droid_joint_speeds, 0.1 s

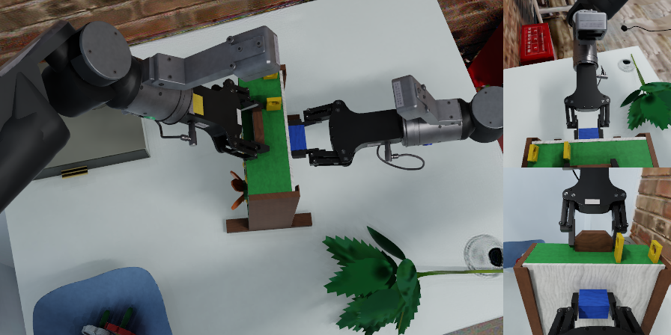R joints 54 61 -93 -77 70 -34 53, 420 -133 158, 19 97 -15, 98 -19 1, 36. L joints -92 27 103 -81 -57 22 -52, 433 -71 221, -12 -63 -77, -98 19 0, 52. Camera 157 14 980, 28 -8 -96, -28 -96 0

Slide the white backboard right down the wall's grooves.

[0.00, 0.00, 0.00, 0.00, -0.01, 0.01, -0.01, 0.78, 0.00, 0.00, 0.00, 0.00, 0.00, 0.00, 0.00, 0.51]
